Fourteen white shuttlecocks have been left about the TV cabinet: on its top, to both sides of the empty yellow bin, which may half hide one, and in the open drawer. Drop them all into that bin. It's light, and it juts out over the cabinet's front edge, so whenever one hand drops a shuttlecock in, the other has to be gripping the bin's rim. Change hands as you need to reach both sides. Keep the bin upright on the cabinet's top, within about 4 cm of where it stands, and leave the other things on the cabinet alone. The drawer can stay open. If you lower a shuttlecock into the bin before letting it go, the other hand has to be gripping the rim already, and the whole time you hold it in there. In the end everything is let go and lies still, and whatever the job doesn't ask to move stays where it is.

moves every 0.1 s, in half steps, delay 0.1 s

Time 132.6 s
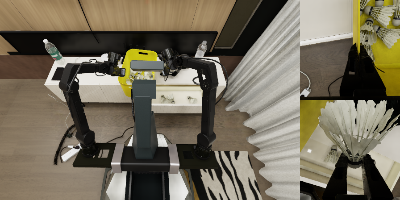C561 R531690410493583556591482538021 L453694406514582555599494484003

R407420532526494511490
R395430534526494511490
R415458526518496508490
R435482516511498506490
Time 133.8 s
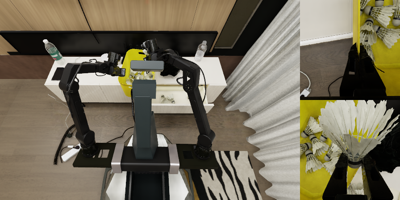C561 R503672421485565574591480536021 L453694406514582555599494484003

R482502504
R487500502
R493500502
R496502499
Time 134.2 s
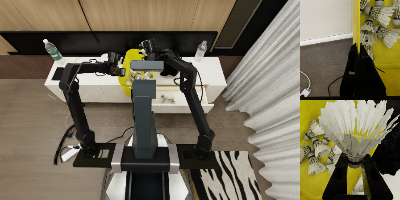C561 R501672422485565575591481536021 L453694406514582555599494484003

hold
hold
hold
R512500496500500500533
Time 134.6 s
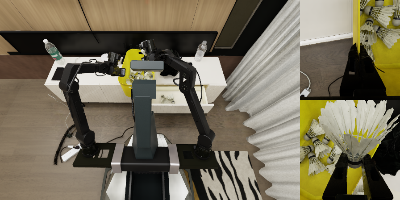C561 R500672421485565575591481536021 L453694406514582555599494484003

R523500493498500499533
R551500488497500497527
R572496488496502499508
R584500484494502498500
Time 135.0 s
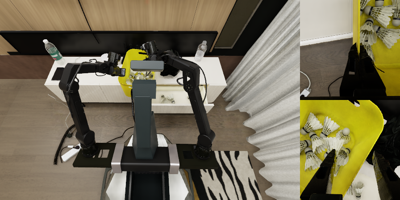C561 R506675419486568572590479537053 L453694406514582555599494484003

R586502483494502498500
R582510483492502497500
R580518483492502497500
R577524484492500497500
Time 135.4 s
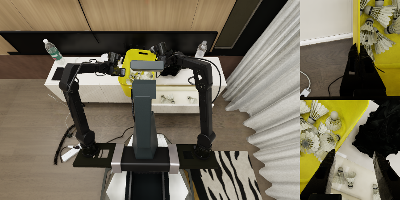C561 R518678416487571569590480539054 L453694406514582555599494484003

R575530483492500497500
R573536485492502499500
R568542485490504499500
R566544486491504497500
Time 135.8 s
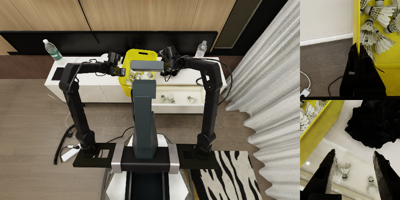C561 R531685412487576564589481541054 L453694406514582555599494484003

R561548487492502497500
R561552487492502499500
R559552488492502499500
R558554490492504499500
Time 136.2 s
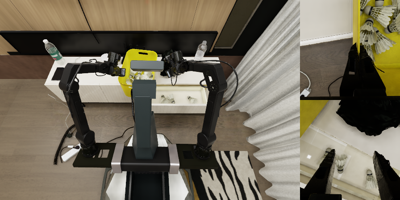C561 R541695409487580559589484542054 L453694406514582555599494484003

R558556490491504501500
R558560490491504501500
R558560490492504499500
R556562491492504499500
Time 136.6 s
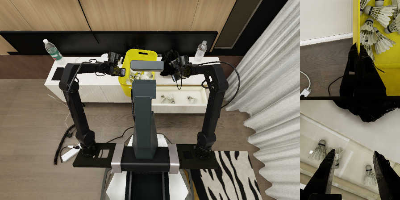C561 R550706407486583554590487542054 L453694406514582555599494484003

R556564490491504501500
R556566490493504502500
R557566488493506502500
R557564488493506502500
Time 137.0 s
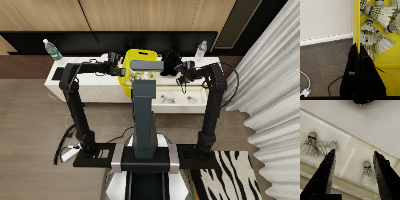C561 R559717406486585551591491541054 L453694406514582555599494484003

R558564486493504502500
R558564484494504504500
R556564483494506504500
R557564481495506502500
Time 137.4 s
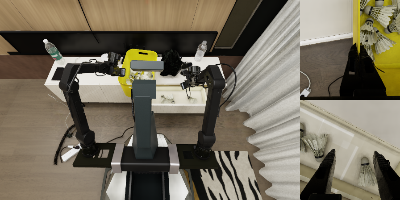C561 R569727404484586549591495540054 L453694406514582555599494484003

R555564481495506502500
R539546484496504501500
R532538486496504501500
R525532489
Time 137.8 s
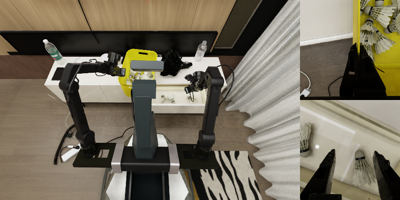C561 R577737401484587547593497538054 L453694406514582555599494484003

R529536491499504502500
R525540488
R522538486
R518532489497502503500
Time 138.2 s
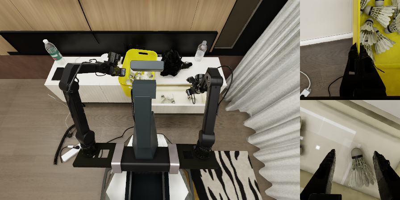C561 R581743400484586548593498536054 L453694406514582555599494484003

R516526491
R513520494
R510516495
R508516494
